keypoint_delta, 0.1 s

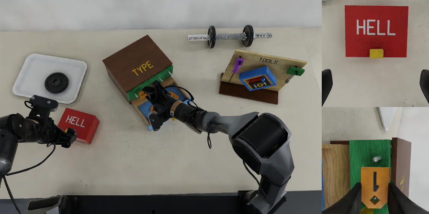R -42 761 369, -69 40 60, -24 -91 34, 29. L -313 709 210, 7 97 25, 96 0 -27, 104. Camera 865, 0 92 38, 100 -1 0

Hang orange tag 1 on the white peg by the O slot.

R497502504498490503503509496 L500500500504500499496500501
